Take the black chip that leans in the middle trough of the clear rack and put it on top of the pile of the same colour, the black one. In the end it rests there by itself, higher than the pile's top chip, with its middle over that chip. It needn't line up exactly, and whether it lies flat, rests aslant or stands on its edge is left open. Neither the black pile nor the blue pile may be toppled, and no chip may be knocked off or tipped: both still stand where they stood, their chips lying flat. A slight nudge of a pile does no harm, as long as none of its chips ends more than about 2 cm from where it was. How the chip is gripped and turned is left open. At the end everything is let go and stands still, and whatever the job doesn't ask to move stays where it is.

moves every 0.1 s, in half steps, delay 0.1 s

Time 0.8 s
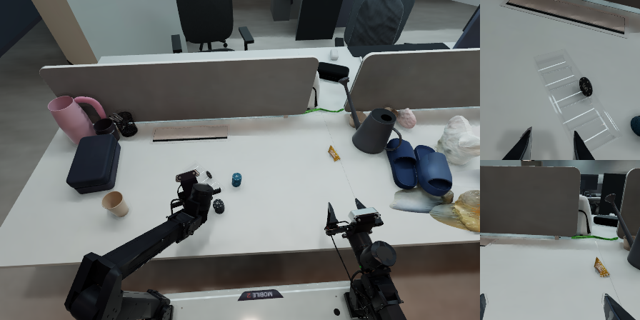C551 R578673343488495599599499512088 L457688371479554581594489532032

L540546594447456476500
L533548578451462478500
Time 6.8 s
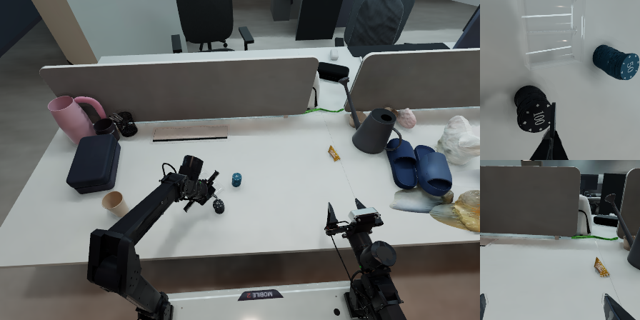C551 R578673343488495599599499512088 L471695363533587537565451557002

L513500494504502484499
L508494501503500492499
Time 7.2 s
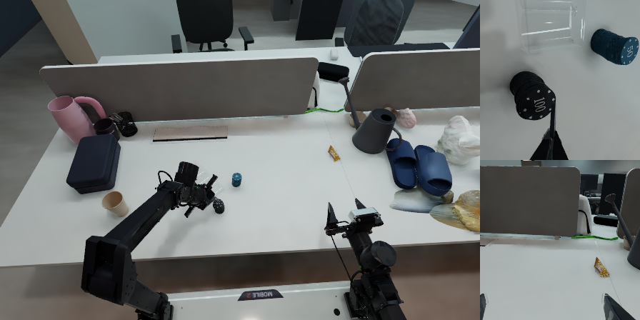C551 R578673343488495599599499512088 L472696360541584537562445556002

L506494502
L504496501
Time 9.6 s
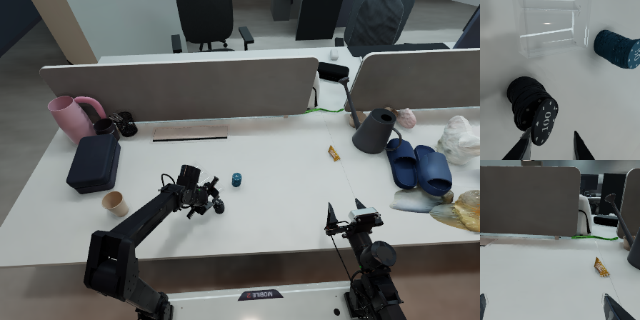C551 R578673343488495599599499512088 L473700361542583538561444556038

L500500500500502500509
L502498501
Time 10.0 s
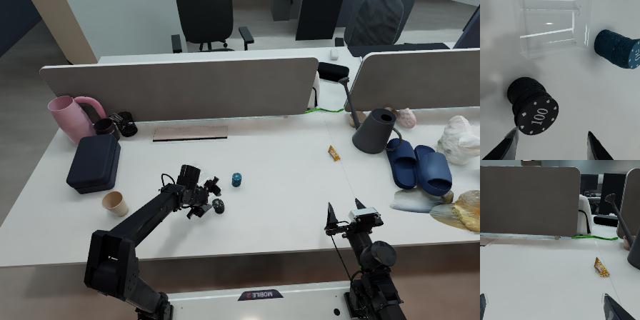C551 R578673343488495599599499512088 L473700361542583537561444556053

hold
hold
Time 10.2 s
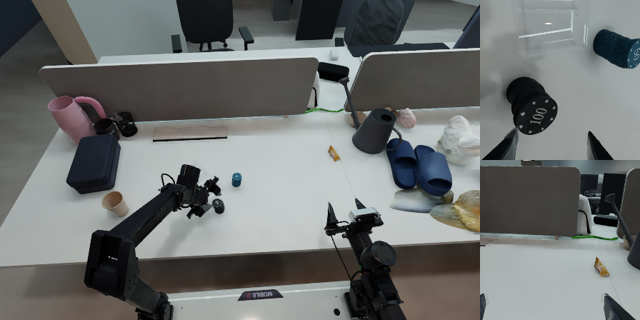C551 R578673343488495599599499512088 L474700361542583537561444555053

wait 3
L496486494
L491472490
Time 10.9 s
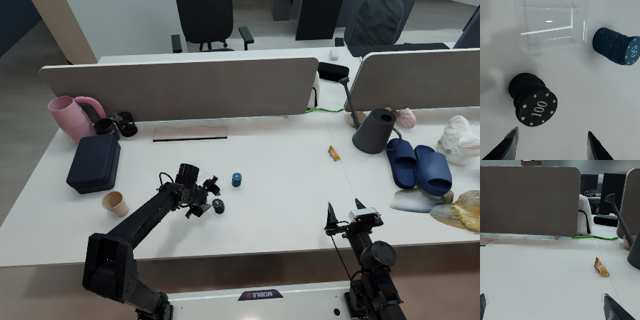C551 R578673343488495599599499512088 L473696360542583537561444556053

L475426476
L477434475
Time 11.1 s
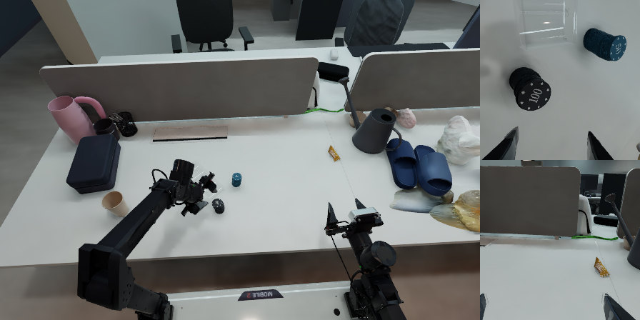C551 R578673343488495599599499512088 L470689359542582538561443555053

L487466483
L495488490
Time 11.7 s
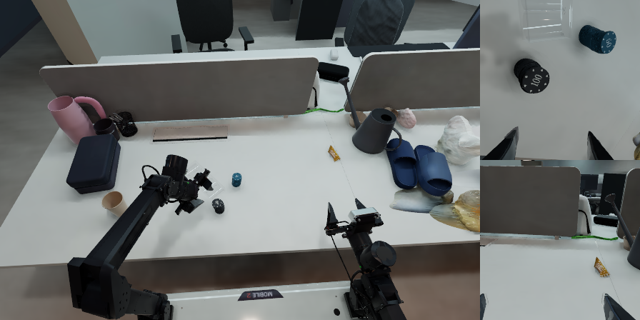C551 R578673343488495599599499512088 L468683357542583537561444556053

hold
hold
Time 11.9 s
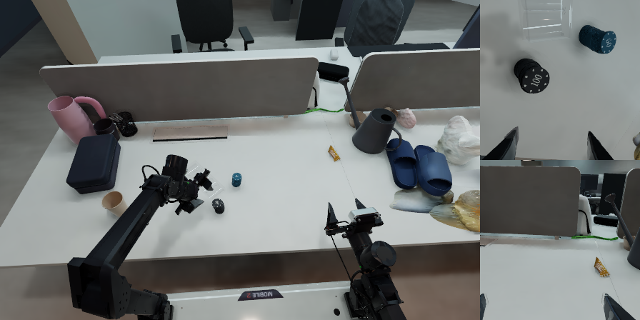C551 R578673343488495599599499512088 L468683357542583537561444556053

hold
hold
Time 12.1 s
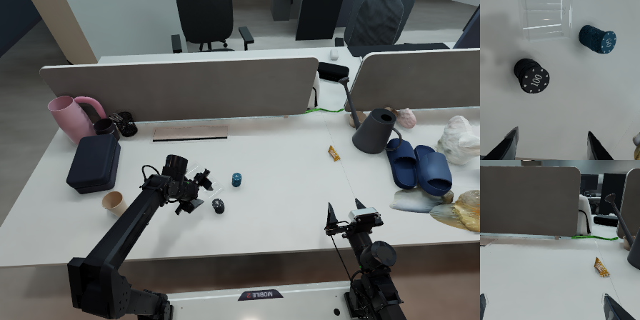C551 R578673343488495599599499512088 L468683357542583537561444556053

hold
hold
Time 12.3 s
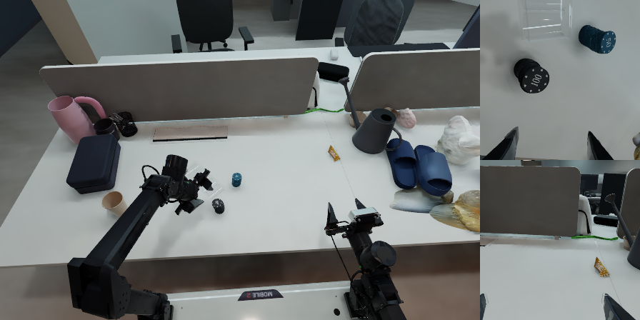C551 R578673343488495599599499512088 L468683357542583537561444556053

hold
hold
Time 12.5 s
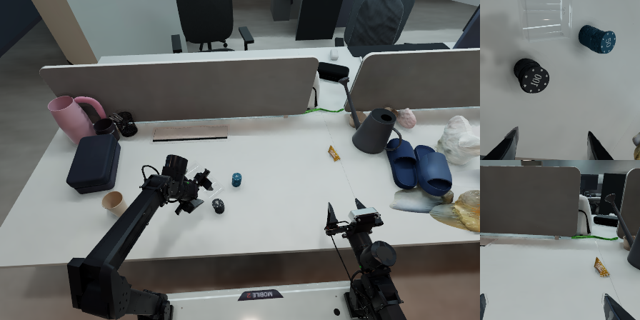C551 R578673343488495599599499512088 L468683357542583537561444556053

hold
hold
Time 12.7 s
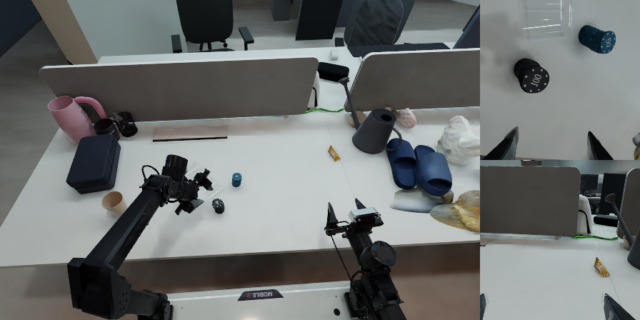C551 R578673343488495599599499512088 L468683357542583537561444556053

done
